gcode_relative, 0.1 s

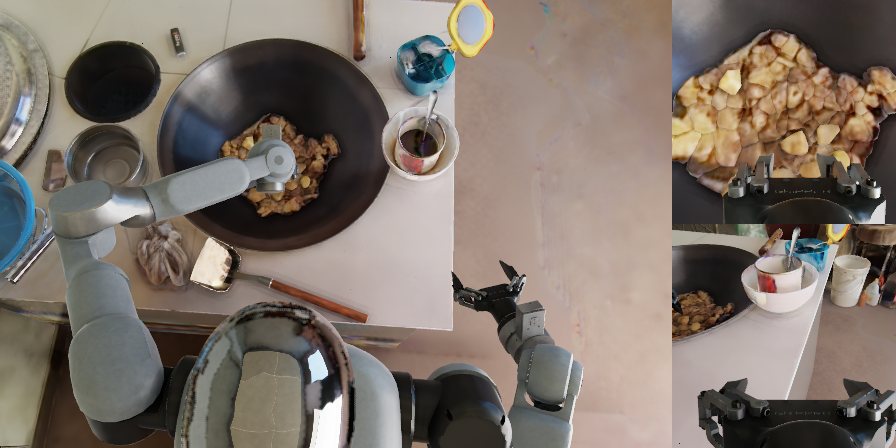R 292 -331 111, 76 24 -60, 29 -96 -1, 102. L 547 112 -63, 34 4 -94, 9 -100 0, 48. Camera 4 -45 1211, 31 1 -95, 6 -100 1

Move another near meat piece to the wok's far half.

T2 G91 G1 X0.1 Y1.2 Z-0.3 A0.0 B0.0 C0.0 S48.8
